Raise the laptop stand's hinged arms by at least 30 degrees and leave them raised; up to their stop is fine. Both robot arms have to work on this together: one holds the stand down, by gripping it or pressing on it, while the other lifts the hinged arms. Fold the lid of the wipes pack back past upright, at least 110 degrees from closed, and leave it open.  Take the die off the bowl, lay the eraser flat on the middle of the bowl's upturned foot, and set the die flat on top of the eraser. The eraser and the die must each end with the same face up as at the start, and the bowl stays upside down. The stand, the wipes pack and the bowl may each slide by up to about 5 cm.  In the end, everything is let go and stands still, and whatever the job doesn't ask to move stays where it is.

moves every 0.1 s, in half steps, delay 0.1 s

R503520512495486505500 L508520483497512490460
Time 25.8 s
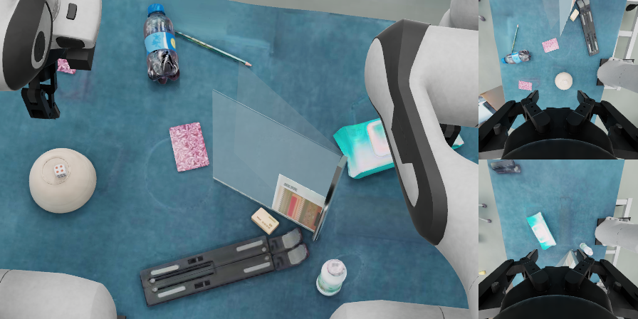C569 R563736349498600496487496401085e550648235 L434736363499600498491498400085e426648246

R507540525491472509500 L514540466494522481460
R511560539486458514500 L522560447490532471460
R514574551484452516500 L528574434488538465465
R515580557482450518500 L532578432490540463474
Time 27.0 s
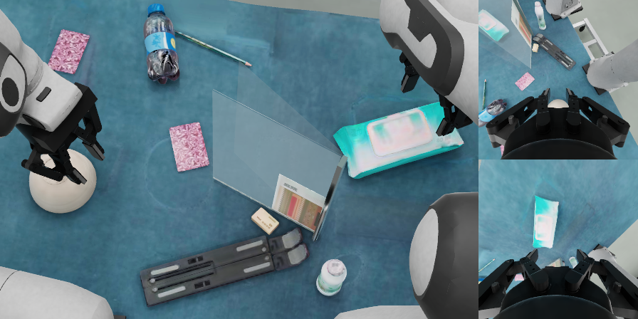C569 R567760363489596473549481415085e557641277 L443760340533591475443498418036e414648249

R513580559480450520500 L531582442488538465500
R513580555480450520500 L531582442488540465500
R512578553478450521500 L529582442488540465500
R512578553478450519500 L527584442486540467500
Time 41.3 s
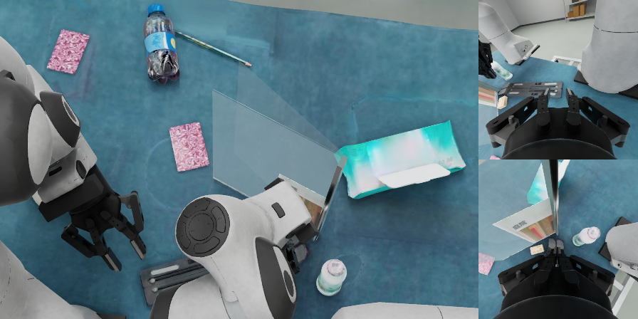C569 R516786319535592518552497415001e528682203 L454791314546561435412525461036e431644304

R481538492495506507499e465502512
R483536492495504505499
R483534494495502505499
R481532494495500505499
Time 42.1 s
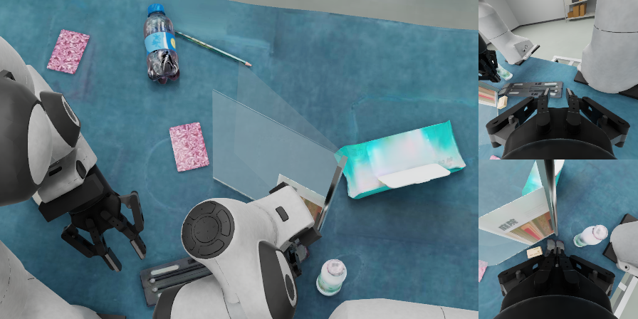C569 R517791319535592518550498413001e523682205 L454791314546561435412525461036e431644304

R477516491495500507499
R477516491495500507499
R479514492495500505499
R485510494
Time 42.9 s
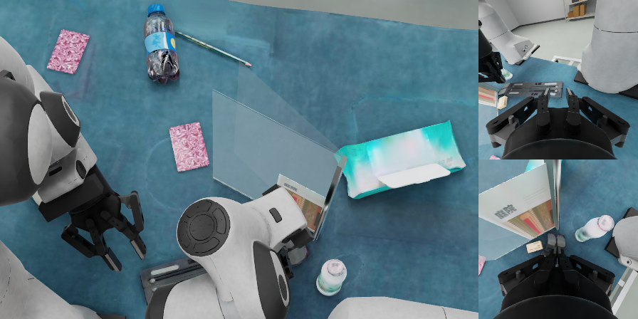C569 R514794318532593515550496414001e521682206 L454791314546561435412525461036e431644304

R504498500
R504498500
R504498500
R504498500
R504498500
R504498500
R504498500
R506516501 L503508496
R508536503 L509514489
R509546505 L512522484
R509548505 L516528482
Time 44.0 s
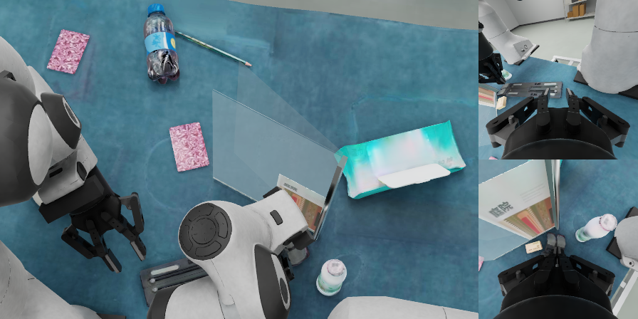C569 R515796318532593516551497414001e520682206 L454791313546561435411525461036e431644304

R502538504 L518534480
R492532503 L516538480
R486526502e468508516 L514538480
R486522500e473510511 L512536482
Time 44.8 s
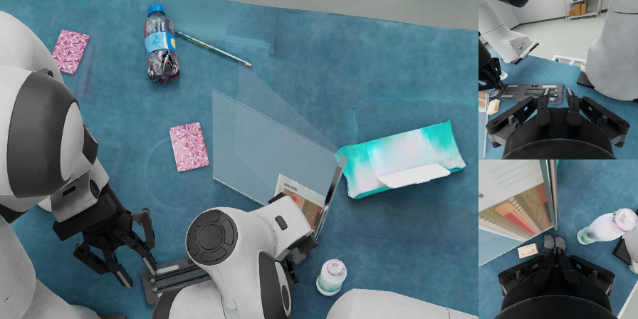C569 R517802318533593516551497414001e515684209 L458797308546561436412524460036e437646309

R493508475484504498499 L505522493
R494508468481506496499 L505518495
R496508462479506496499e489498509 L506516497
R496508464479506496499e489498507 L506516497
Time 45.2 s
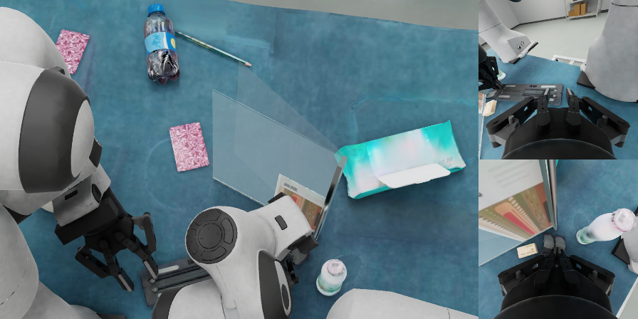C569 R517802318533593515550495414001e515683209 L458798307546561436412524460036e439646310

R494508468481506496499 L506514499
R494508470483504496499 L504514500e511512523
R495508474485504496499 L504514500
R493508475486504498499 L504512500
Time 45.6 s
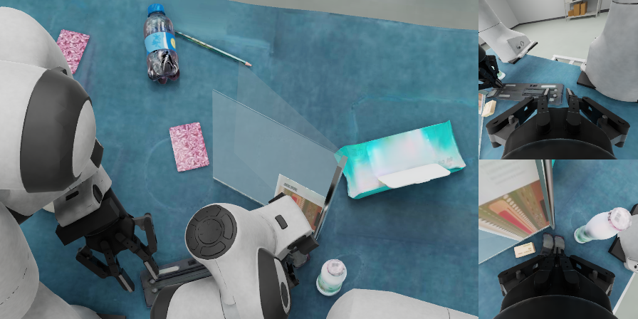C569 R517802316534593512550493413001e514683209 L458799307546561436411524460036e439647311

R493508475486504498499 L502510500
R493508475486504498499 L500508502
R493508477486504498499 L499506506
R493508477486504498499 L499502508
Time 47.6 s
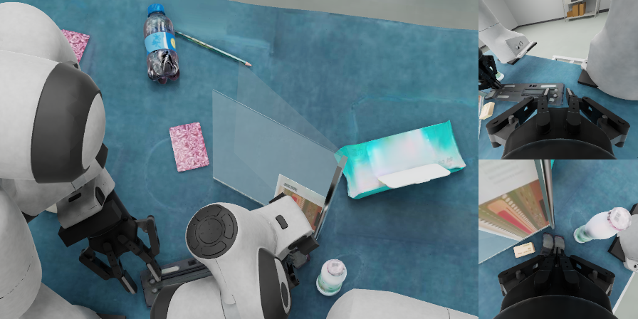C569 R517802316533594512549494413001e515683209 L460800307546560435411526462036e441648313

R495512495506498501499 L523498507
R495512495 L519496506
R495512495e498526486 L517494506
R495512495e496526486 L515486506
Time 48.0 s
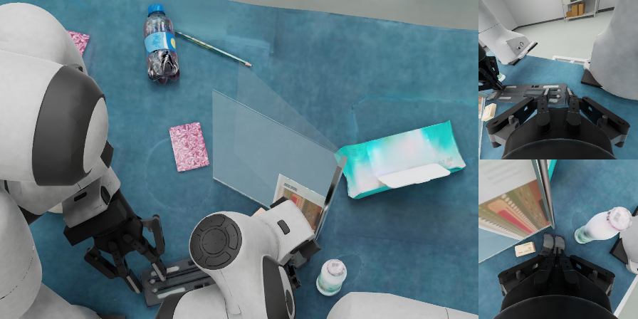C569 R517802316532594515551497414001e517684207 L461800307545560435411526463036e441648313

R495512495 L515476506
R495512495 L517460506
R495512495 L517446506
R495512493 L521428506
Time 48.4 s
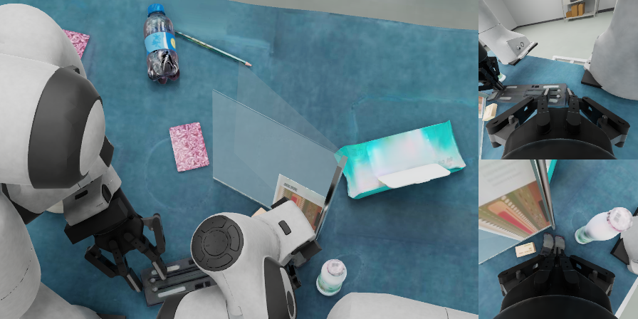C569 R517802317532593516551498414001e517685206 L461799308545561434411526463036e440647311

R493512491 L523418503
R493512491 L529408503
R493512491e496528486 L532404502
R493512489e496528486 L537404504504496498500
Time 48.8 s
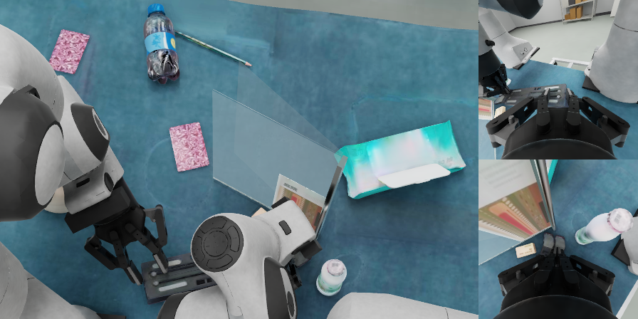C569 R517802317532593517551498414001e517685206 L463790309543560433410524464036e432643302

R491512489 L541406503504494498500
R488512487 L543410505504494498500e431492379
R488512487 L545414505504496498500e442498388
R486512486 L543422505
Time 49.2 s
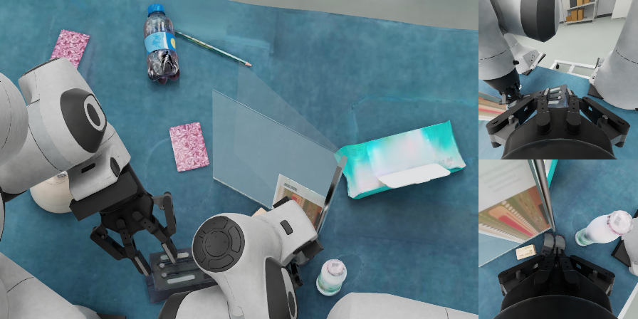C569 R518802317532593518551499414001e517686205 L468778310544559433411525463036e423641288

R486512486 L543430507
R484512486 L539442507
R484512486e500528486 L535450508
R484512486e500526486 L525460505
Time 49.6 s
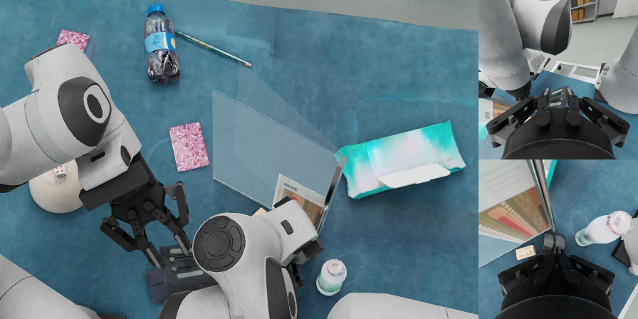C569 R518802317532593517550499414001e517687205 L473769311545560434411526463036e418641278

R484512486 L516468502
R485510480490502497499 L504470498
R487510475483504496499 L493470495
R488508469479504496499 L483468494
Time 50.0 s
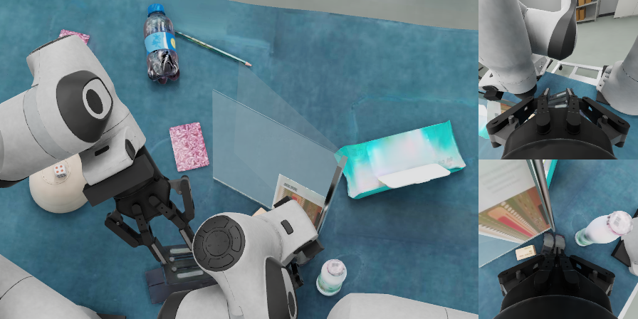C569 R518802317532593517550498414001e518689204 L475765311546560434411527463036e416642274

R490508465475504495499 L473468495
R492508465475506495499 L475476495
R492506467479504496499 L481484496
R494504468484504498499e495498505 L487492495
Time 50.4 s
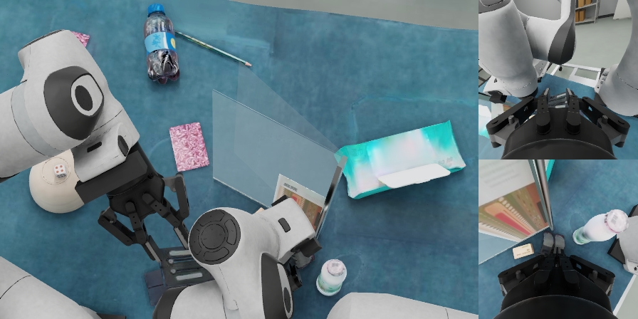C569 R518802316534593513550494413001e517689204 L473761311546560434411527463036e414642269

R494502470486504498499e500500500 L489496493
R495500472488504497499 L489500493e502502482
R495494476488502497499 L491500493e502502484
R495488478490502497499 L493500495
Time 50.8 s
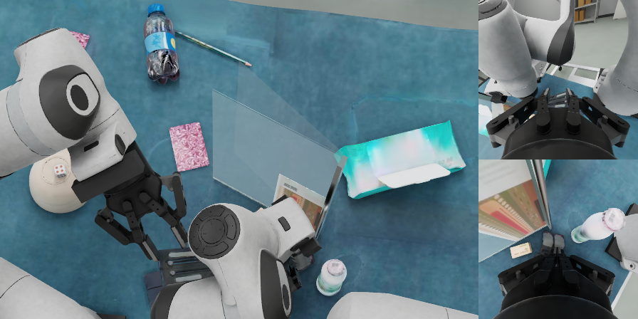C569 R518802315534594510549492413001e516689204 L472760311545560434411526463036e413643267

R496482482492500497499 L498500496
R499476490494500497499
R502474496
R504476500e511508491
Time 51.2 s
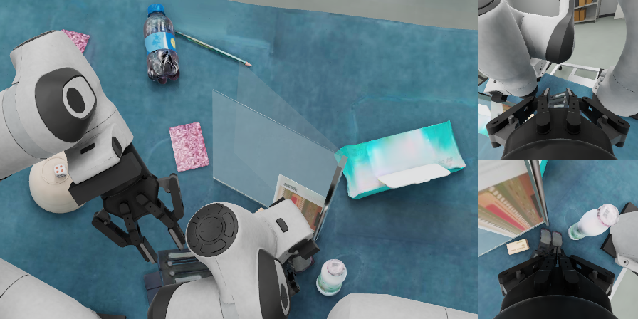C569 R517801312533594507549489414001e518689204 L472760310545560435411526462036e413643266

R506482501e507510491
R508484501
R510484503
R508484503
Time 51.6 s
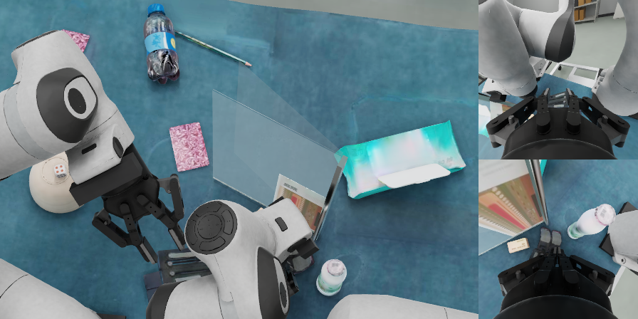C569 R516800312533594506549488414001e518689203 L472760310545561435411526463036e413643265

R506486503
R506492503
R504496502
hold
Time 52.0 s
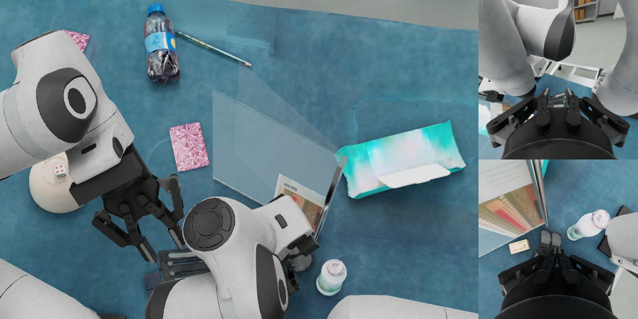C569 R517798312534594506549487414001e519690203 L472760310545561435411526463036e413643265

hold
hold
hold
hold
R504510503506500501499 L493522495503506494500
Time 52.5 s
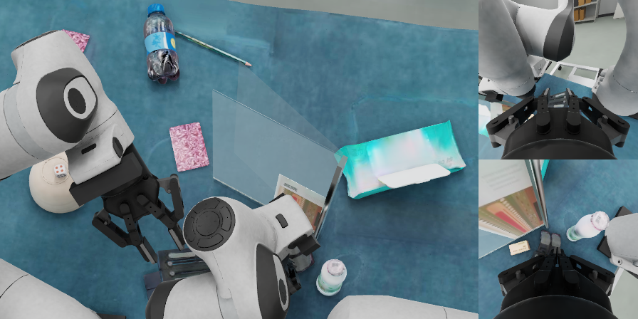C569 R517798312535594506549487414001e519690202 L472760310545561435411526463036e413643266

R509520507510500503499 L486544488509514487500
R509526509510498503499 L478562484514522478500
R508530513510498503499 L472574487517524476500
R501528512508498503499 L479574494516520480500
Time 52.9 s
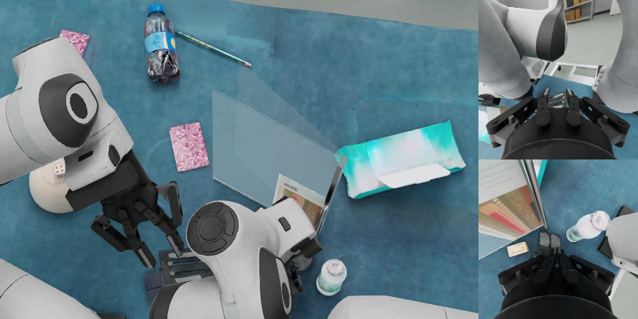C569 R519800312535593507548489413001e519691202 L470764308545560434411533469036e415643268

R497524512506498503499 L488572499512516484500
R495520513 L502558504509510491500
R493516513e482516502 L515548508507506495500
R493514513e484516502 L519532510506504497500
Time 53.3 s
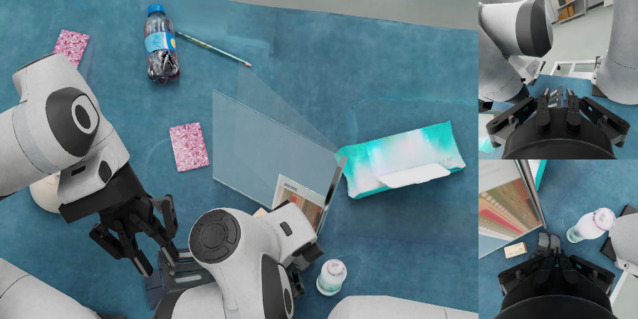C569 R519802312535593509549490413001e519692201 L469772307545560433411540477036e418641276

R493512513 L522516514506504497500
R493512513 L524498515506502497500
R493512511 L526486519506502497500
R493512509 L531476521
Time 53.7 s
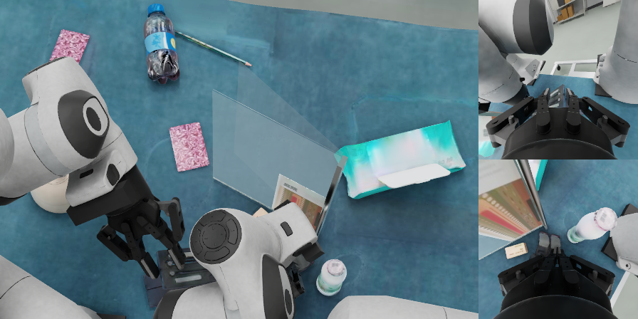C569 R519802313534593510548491413001e519693201 L471773307544559433411541478036e419641279

R493512507 L536466518
R493512505 L540460515
R493512505 L540460513
R492512503 L529466511
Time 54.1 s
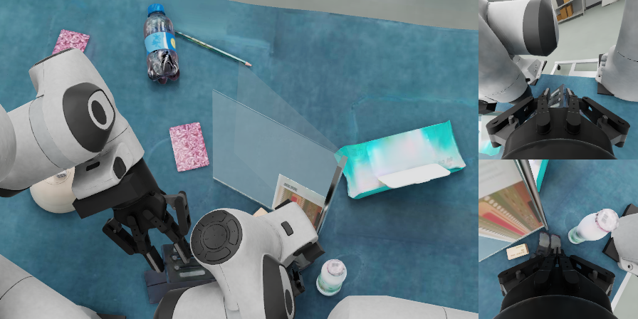C569 R519802313534593510548492413001e519694201 L473770308544560433411541479036e419641278

R492512503e488512501 L521474508
R492512503e488514501 L504474503
R492512503 L492472499
R493510495 L481468496e481508446
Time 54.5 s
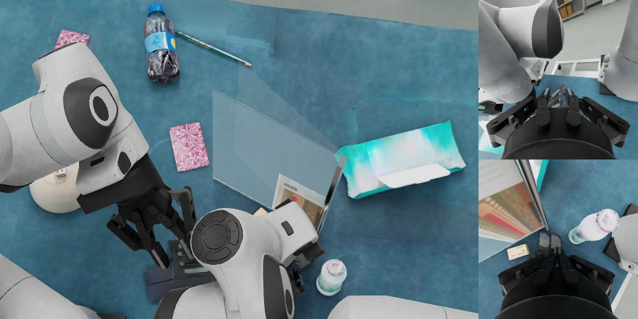C569 R519802314534593511548493413001e519694201 L475768309544560433411541479036e417641275

R493508491 L471468495e479510438
R494508487 L469472496
R494506485492498499499 L477482497
R494502485488500497499 L487490493
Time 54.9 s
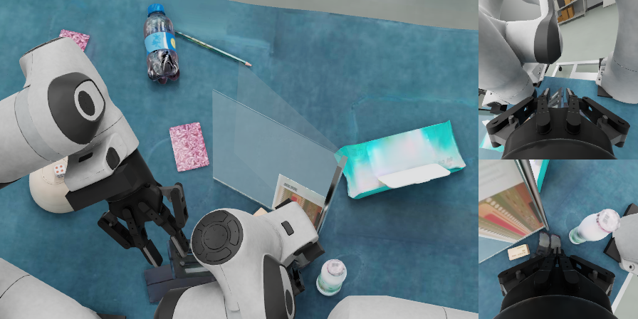C569 R519802314534593511548493413001e519695200 L472764309545559433412542478036e416642271

R494496485486500498499 L493496493
R494490485488500497499 L493500491
R495486489488498499499e498502500 L493500493
R495480495492498499499 L493500493
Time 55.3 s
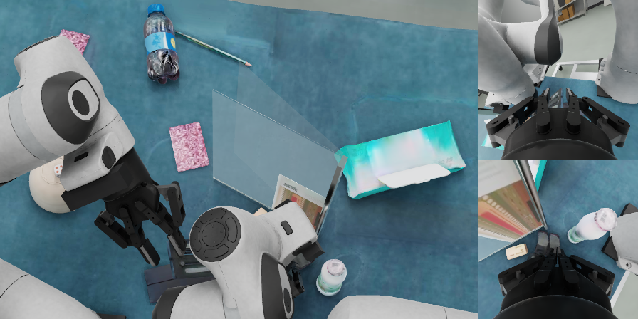C569 R519802313535593508547490412001e519695201 L472763309545559433412542478036e415642269

R498476496494498499499 L495500495
R498478498496496498499 L498500496
R498482496496496498499
R499486494496494498499
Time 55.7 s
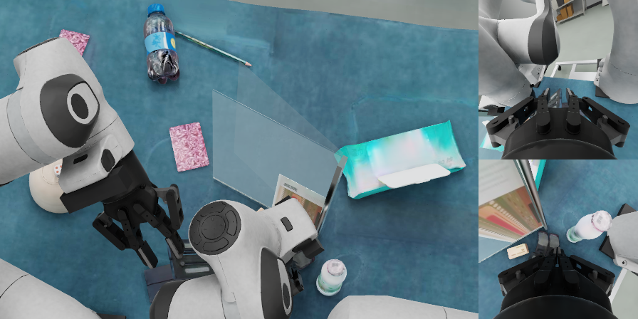C569 R519800313534594507546490412001e519695200 L471763308544560434412542479036e414643267

R499488494496496498499
R499490494496496498499
R501490494496496498499
R502492496496496498499
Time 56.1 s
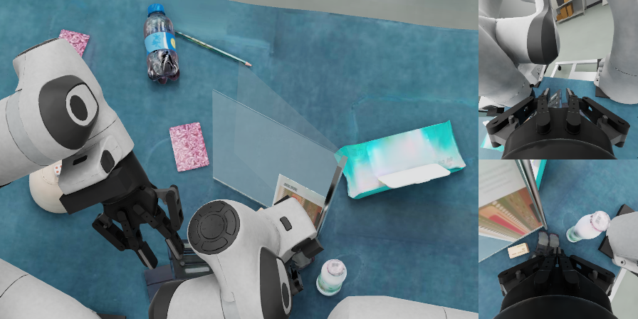C569 R519799313535594507547489412001e519695200 L471762308544560434412542479036e414643266

R502494498
hold
hold
hold
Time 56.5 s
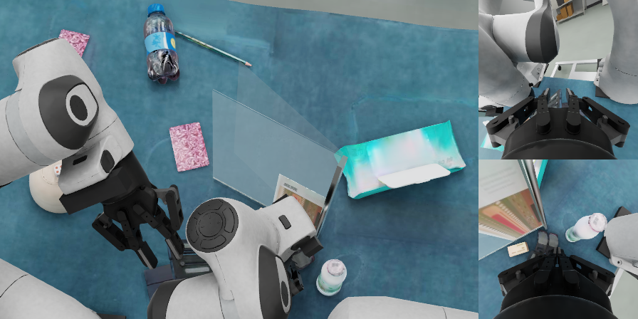C569 R519798312535593506548487413001e520695200 L471762308544560434412542479036e414643266

hold
hold
hold
R497494510502492500540 L472494499500500502540
R492486519506482501540 L443484497500500502540
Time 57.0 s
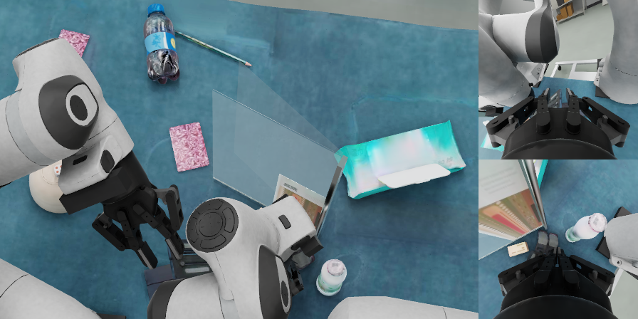C569 R519798312535593506549487414003e520695200 L471763308544561434412542479038e414643266

R487482526508478501540 L427476495500498502540
R484480532510474503539 L427480515507496505536
R484480536512472503531 L434490536513494510527
R486480538512472503522 L438500554518494516518
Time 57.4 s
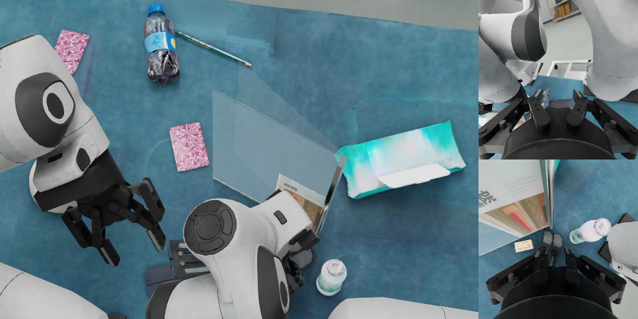C569 R517796315534593511557489419034e521696199 L460763309541564435410538479071e414644262

R489484529510480503513 L457498545514494512510
R487488530510480503500e505514493 L456506556514494516500
R484492532510478503500e501516494 L453512564516494518500
R478494539511474505500 L444518575519492522500
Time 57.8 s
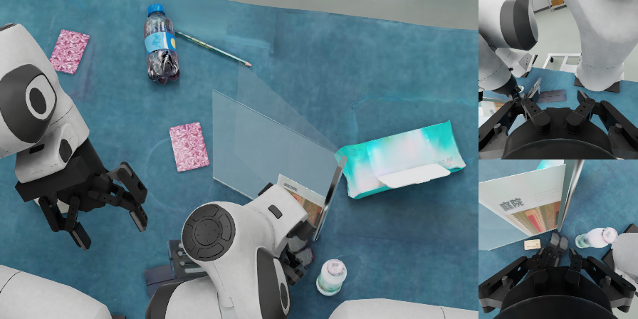C569 R516794318533593517566491425052e523698198 L452764316537572441407532480085e415644260

R480498533511480505500 L457514562514494516500
R476504533511480505500 L453516564512494519500
R474510535511478505500 L450520568513494521500
R469514540511476505500 L443524577515494524500
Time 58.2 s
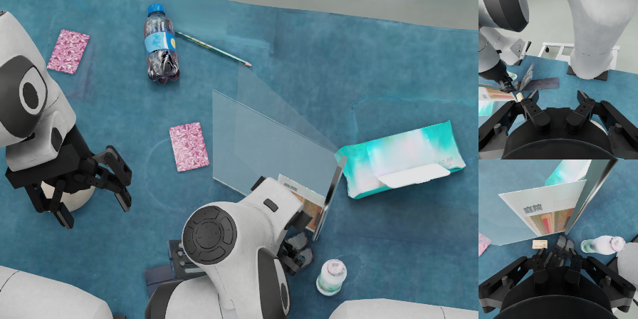C569 R513793322529593523573494432052e523699197 L445767325532580450405525479085e416644261

R474516535510480503500 L453520564511494521500
R472518538510482503500e469524508 L451520564513494521500
R469518540510480503500 L448522569513494523500
R467520542510478503500 L444524575515494524500
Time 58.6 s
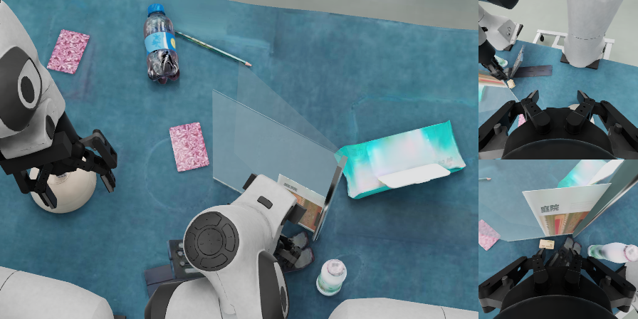C569 R511793326526592529580496441052e521701197 L438770334525587457404517478085e418643265

R470518540510482503500 L453520564511494521500
R479514529508490503500 L458518557510496519500
R484512522506494503500 L464516553508496517500
R488510516 L465514548508496515500
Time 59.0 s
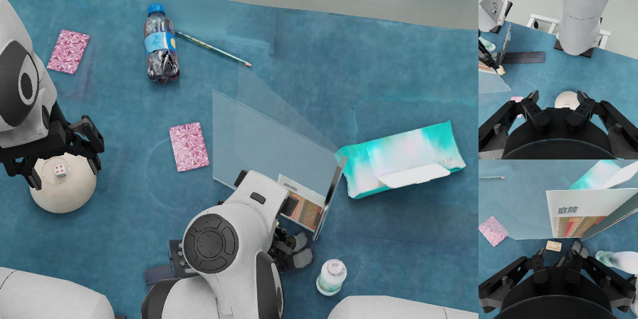C569 R508795329523591533585498447052e519704198 L431774342517592465403509477085e420642270

R487510512 L469512544506496513500
R489510511 L474510537506496513500
R489510511 L478508533505496511500
R491510509 L481506528503498510500
